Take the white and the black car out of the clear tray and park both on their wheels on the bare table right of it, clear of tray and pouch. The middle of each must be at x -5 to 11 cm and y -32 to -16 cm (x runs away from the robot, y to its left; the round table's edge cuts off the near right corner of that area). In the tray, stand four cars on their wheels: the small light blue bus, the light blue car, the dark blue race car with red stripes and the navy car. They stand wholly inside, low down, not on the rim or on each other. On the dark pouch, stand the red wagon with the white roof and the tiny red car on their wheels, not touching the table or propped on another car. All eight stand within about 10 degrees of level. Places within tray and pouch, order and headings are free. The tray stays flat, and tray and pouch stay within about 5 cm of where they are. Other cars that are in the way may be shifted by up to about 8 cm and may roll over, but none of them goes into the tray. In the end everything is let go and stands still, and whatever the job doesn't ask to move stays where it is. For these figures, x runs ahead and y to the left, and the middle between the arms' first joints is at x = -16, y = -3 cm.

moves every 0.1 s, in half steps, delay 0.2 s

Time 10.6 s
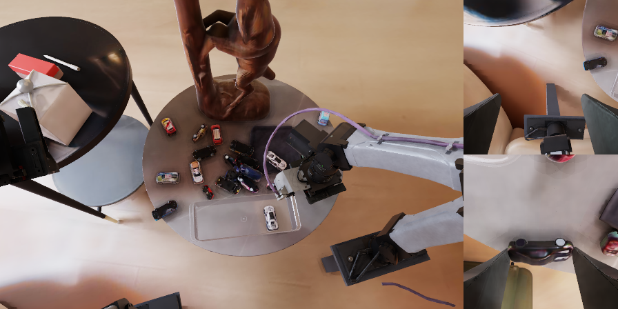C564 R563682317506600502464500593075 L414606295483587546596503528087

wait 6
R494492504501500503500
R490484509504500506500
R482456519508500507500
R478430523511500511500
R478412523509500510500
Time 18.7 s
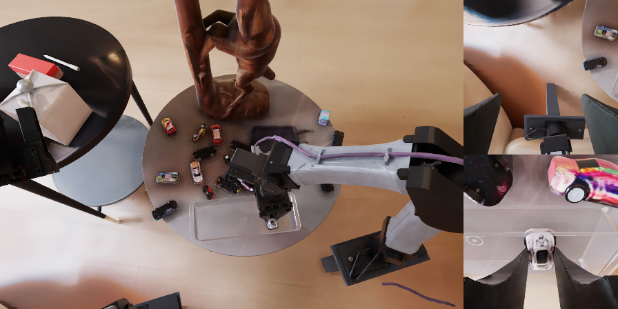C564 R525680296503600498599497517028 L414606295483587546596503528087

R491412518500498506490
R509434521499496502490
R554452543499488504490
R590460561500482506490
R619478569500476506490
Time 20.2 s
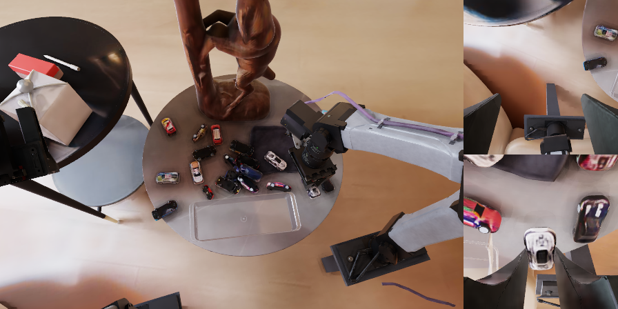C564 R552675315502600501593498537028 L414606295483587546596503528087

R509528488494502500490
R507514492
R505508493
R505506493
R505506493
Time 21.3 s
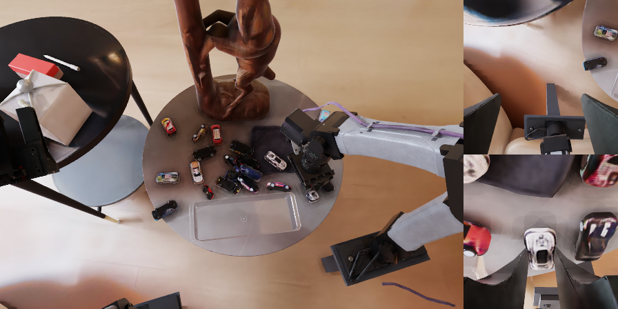C564 R553681314503600500593498537028 L414606295483587546596503528087

hold
hold
hold
R500500500498500499518
R500500500500500500518
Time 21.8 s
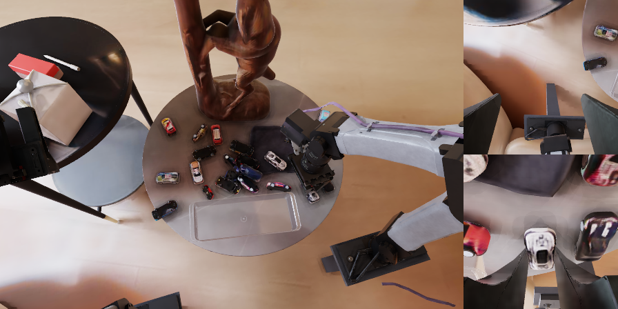C564 R553681314502600499593498537028 L414606295483587546596503528087

R500500500500500500516
hold
hold
hold
hold
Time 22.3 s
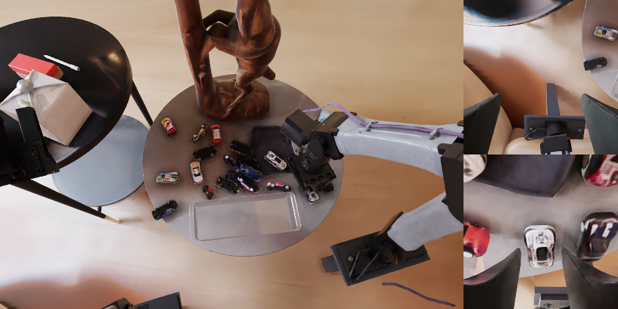C564 R554682314503600498593498537044 L414606295483587546596503528087

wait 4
R495490507503500503500
R489482513505500504500
R484452519508500507500
R476422527512500509500
R472402532513500511500
R473398530510500508500
R487420533507506505500
R493440545507510503500
R510450577514522503500
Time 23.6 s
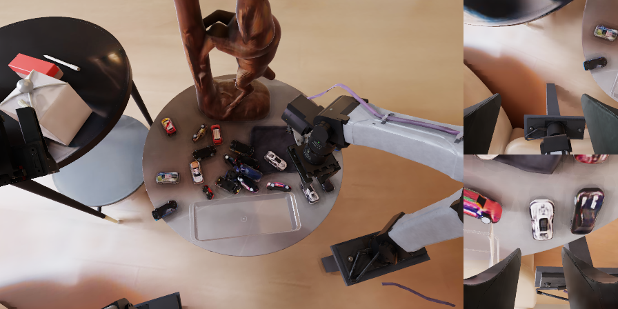C564 R552669315502600498593498537044 L414606295483587546596503528087

R523454604518530503500
R538460627523540501500
R547464637527544498500
R554468646529548497505
R557470656534552496505
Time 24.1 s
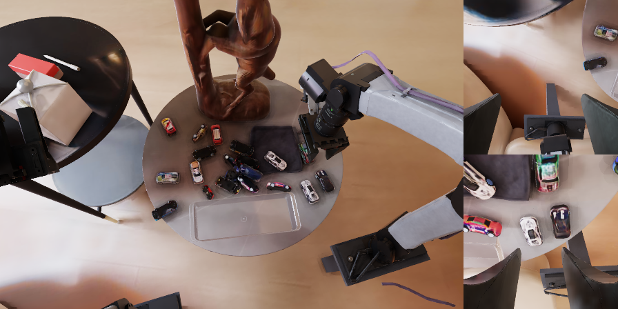C564 R557660332499600506598499518044 L414606295483587546596503528087

R556478658534554496500
R554482651533554494500
R543498620526546495500
R534508593519536495500
R520522559512524496500
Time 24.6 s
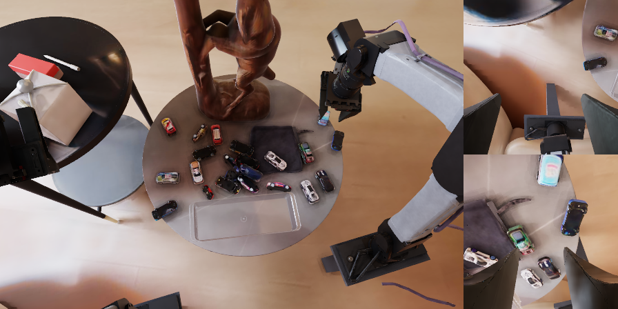C564 R569657361505597524599498485049 L414606295483587546596503528087

R511530543510516496500
R507526526508510497500
R510528513501508496500
R510524502498508495500
R510518502498508495500
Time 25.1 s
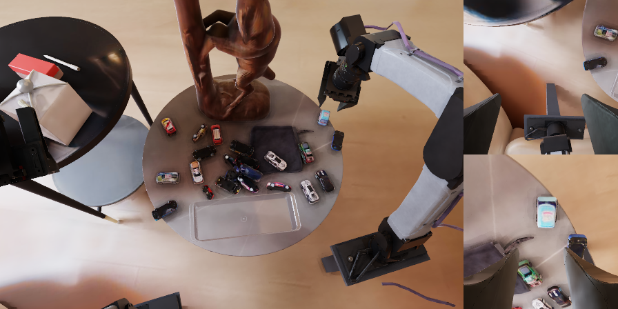C564 R571661371508595531597500475049 L414606295483587546596503528087

R508514501500508496500
R507512503500508496500
R507512503499506497500
R507510503499506497500
R506508502
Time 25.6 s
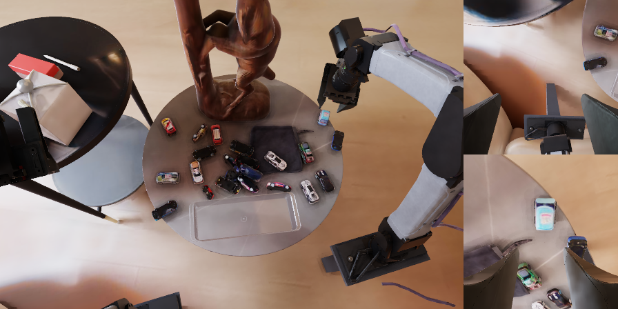C564 R572663371509595530597499474049 L414606295483587546596503528087

R506504502
R504502501
hold
hold
hold
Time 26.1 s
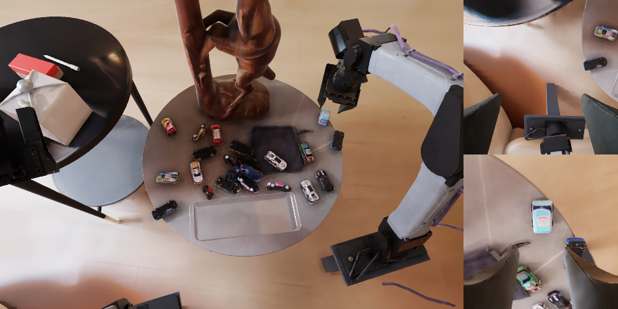C564 R573664371511595530596498472049 L414606295483587546596503528087

hold
R501510503
R502518505
R504540506
R506556507
R507560505
R506556500
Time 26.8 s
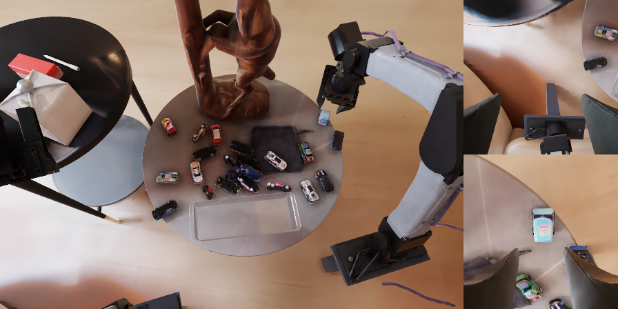C564 R573668373511594531596499471049 L414606295483587546596503528087

R503538499
R501522498
R498510499
hold
hold
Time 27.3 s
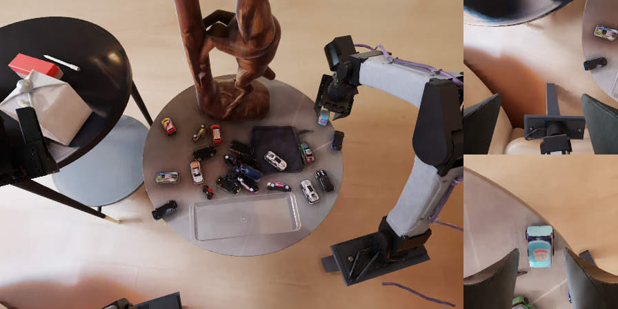C564 R574677374511595530595498470049 L414606295483587546596503528087

hold
hold
R499500497500496500460
R499500497500498500460
R498500499500498500470
R498498499500500500475
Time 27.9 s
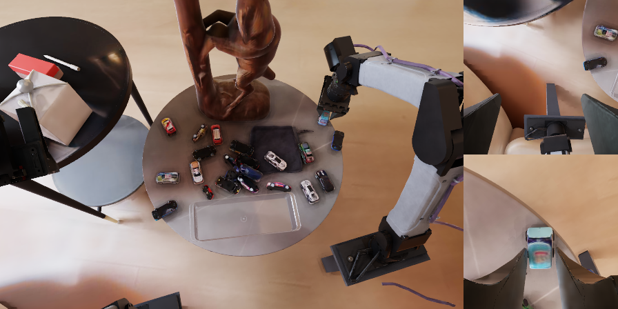C564 R574678374511595530596498471025 L414606295483587546596503528087

R498498499500500500475
R498498499500500500475
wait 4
R498486506502500501490
R496476511506500502490
R495446519510500502490
R492416527512500503490
R489402532512498503490
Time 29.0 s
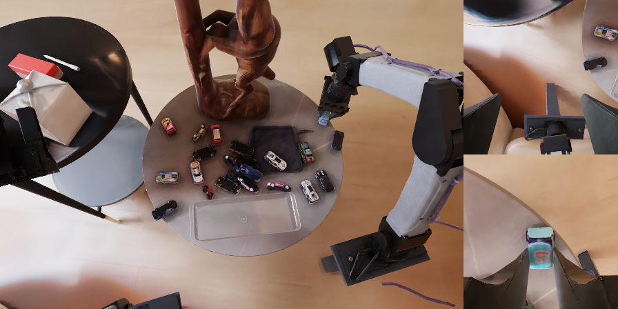C564 R574678373511595529596497471025 L414606295483587546596503528087

R486396540514498503490
R477414510509482504490
R463430485506468502490
R442438445503442503490
R420438419504422506490
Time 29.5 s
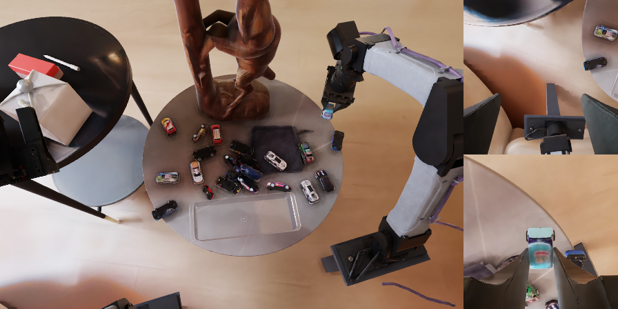C564 R574668373512596526596495474025 L414606295483587546596503528087

R413442394504408506490
R414452386502402505490
R415462383502400505490
R418466381502400507490
R419468380502400507490
